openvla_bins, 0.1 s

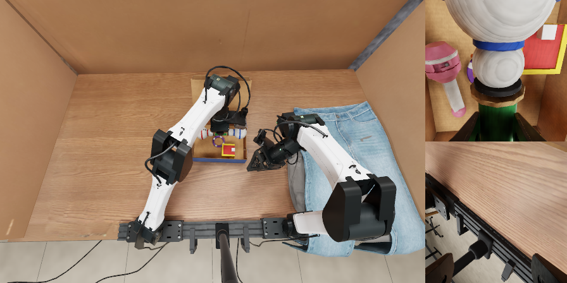R 147 94 683, -62 55 56, 72 11 69, 53. L 31 -42 774, 6 47 88, -2 88 -47, 25. Camera 826, -1 -36 -93

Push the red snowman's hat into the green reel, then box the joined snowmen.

128 128 128 128 128 128 150 128 128 128 128 128 128 39
